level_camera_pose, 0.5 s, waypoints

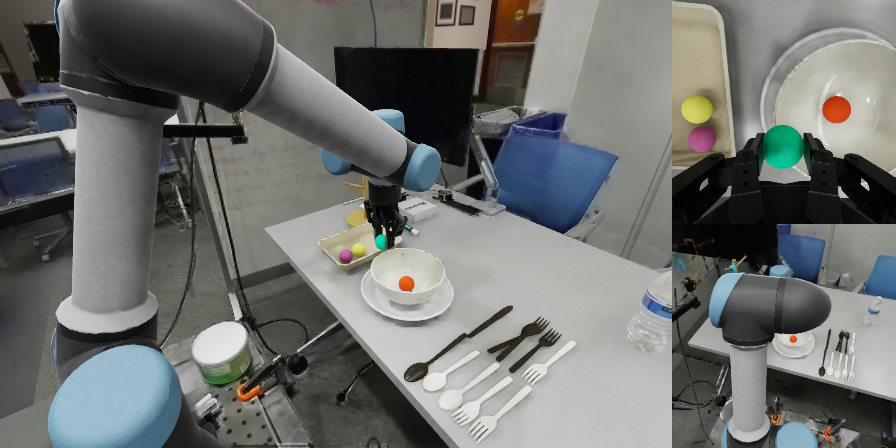R 95 444 707, 0 100 0, 54 0 -84, 35. Camera 575, -3 49 87, 100 5 0
R524611427500600500554500416035

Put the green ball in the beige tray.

R520613454500600500554500416035
